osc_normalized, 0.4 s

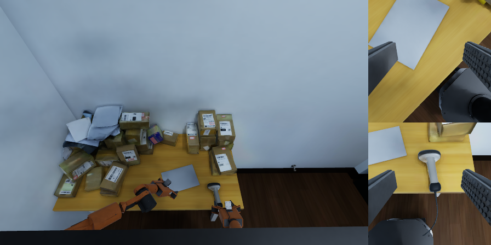R 352 -208 220, 65 0 -76, 0 -100 0, 72. L 449 60 174, 35 -36 -86, -70 -71 1, 73. Base. Camera 59 1 1181, 66 -1 -75, -1 -100 0

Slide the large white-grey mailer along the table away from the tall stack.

[0.000, 0.000, 0.000, 0.000, 0.000, 0.000, -0.99, 0.000, 0.000, 0.000, 0.000, 0.000, 0.000, -1.00, 0.120, -0.009, 0.000]
